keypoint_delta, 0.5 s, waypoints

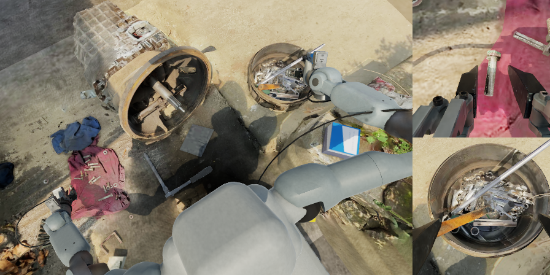R 399 1057 596, 2 81 59, 100 -1 -2, 100. L -689 1408 118, -29 80 54, 88 0 48, 31. Camera 1462, 0 96 27, 100 0 0

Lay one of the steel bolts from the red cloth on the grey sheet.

R500500500496501501505501499 L499508499473501484528501513
